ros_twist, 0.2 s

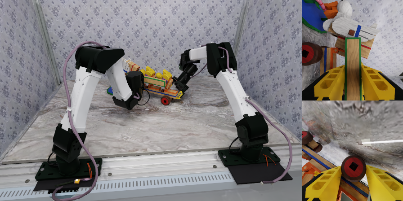R 435 -108 35, -22 64 -74, -47 -73 -49, 51. L 460 69 128, 100 -8 4, -4 2 100, 31. Camera -441 78 510, 86 -8 -50, -9 -100 0

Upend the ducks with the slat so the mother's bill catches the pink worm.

right_twist: {linear: {x: 0.006, y: 0.011, z: 0.005}, angular: {x: 0.04, y: -0.01, z: 0.00}}
right_gripper: {position: 0.010}
left_twist: {linear: {x: 0.004, y: -0.001, z: -0.014}, angular: {x: 0.04, y: 0.03, z: -0.01}}
left_gripper: {position: 0.000}
